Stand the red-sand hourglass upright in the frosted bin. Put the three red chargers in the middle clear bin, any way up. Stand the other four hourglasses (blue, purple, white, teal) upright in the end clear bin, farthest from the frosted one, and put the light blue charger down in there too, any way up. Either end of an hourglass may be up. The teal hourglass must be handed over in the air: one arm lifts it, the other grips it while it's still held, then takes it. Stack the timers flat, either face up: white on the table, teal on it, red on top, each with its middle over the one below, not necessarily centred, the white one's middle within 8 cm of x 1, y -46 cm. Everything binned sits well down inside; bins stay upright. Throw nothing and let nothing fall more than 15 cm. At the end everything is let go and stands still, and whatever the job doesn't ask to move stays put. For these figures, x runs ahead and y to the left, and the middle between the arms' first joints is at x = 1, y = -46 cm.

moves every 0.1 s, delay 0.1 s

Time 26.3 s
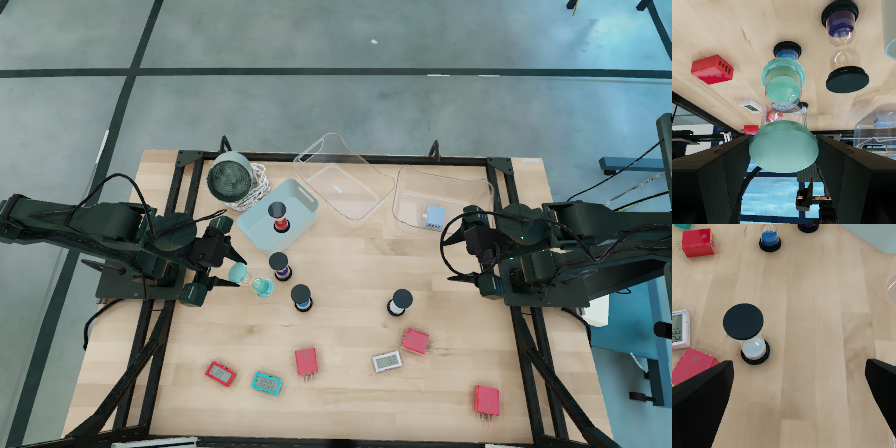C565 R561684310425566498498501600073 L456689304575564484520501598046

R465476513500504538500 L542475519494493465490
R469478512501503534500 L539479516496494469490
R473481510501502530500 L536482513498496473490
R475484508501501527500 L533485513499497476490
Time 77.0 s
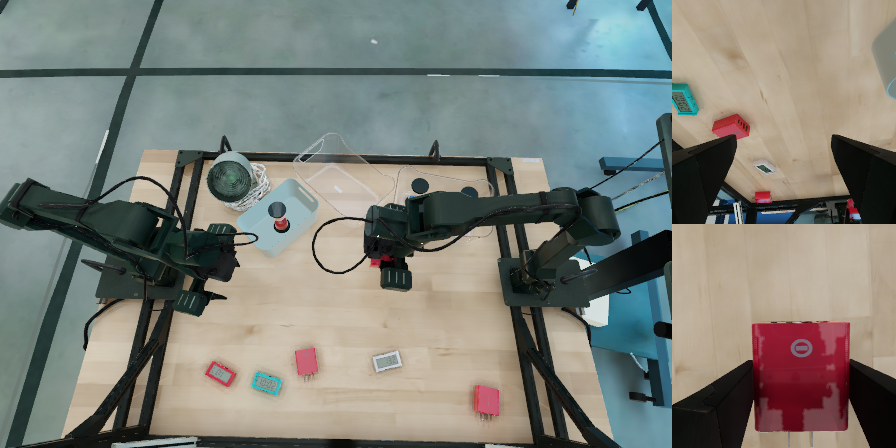C565 R529700321470595504504497600048 L447693300541591489527500596069

R467495568508479506490
R467496568509478506490
R467498567510477506490
R467499567510476506490
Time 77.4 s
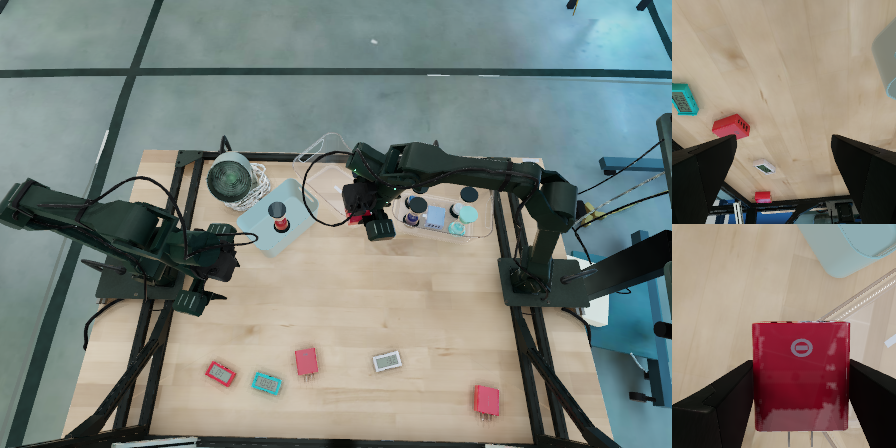C565 R516699348462592503476487596048 L447693300541591489527500596069

R467506567511478506490
R468511566512479506490
R470524561513481507490
R473534556513483509490
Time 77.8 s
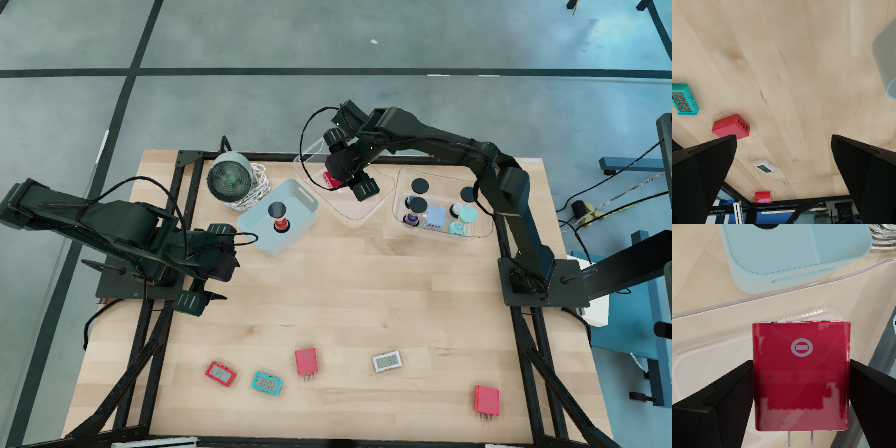C565 R503703374453588503450470582048 L447693300541591489527500596069

R480539538510486506490
R487538523506490502490
R494530509502494499490
R497522504500496498490
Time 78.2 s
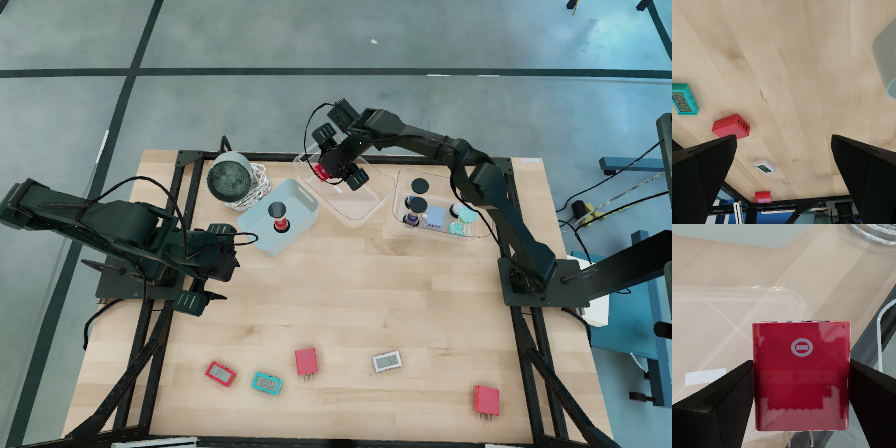C565 R497719388447585504439459568048 L447693300541591489527500596069

R499516502
R500512501
R499506499
hold
